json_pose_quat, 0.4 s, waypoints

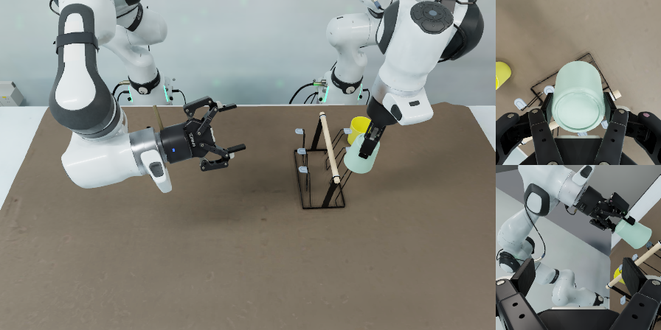R 587 -27 376, -29 96 6, 49 20 -85, 88. L 544 289 254, -1 0 -100, 86 -51 -1, 63. Camera 1057 -29 880, -59 2 -81, 2 100 1
{"right": {"position": [0.587, -0.027, 0.376], "rotation": [0.721, -0.625, -0.284, -0.096], "gripper": 0.088}, "left": {"position": [0.544, 0.289, 0.254], "rotation": [0.004, -0.869, -0.495, 0.005], "gripper": 0.063}}

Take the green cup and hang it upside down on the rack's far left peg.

{"left": {"position": [0.546, 0.288, 0.202], "rotation": [0.002, -0.869, -0.495, 0.004], "gripper": 0.023}}
